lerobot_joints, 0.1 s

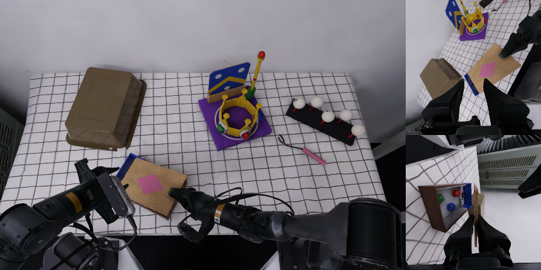R joints 73 91 -26 11 -42 -96, 144 68 148, 41 84 -35, 16 31 94, 5. L joints -34 35 -42 -1 58 32, 157 188 253, 55 -36 -76, -81 -47 -36, 38. Camera 0 3 850, 41 -2 -91, -1 -100 1
{"right_j1.pos": 73.0, "right_j2.pos": 91.3, "right_j3.pos": -25.5, "right_j4.pos": 11.2, "right_j5.pos": -42.3, "right_j6.pos": -96.3, "right_grip.pos": 5, "left_j1.pos": -34.3, "left_j2.pos": 35.5, "left_j3.pos": -41.9, "left_j4.pos": -0.7, "left_j5.pos": 58.2, "left_j6.pos": 31.8, "left_grip.pos": 38}

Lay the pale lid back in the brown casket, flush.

{"right_j1.pos": 73.5, "right_j2.pos": 94.3, "right_j3.pos": -23.5, "right_j4.pos": 12.0, "right_j5.pos": -45.6, "right_j6.pos": -96.4, "right_grip.pos": 0, "left_j1.pos": -34.3, "left_j2.pos": 35.5, "left_j3.pos": -41.9, "left_j4.pos": -0.7, "left_j5.pos": 58.2, "left_j6.pos": 31.8, "left_grip.pos": 38}
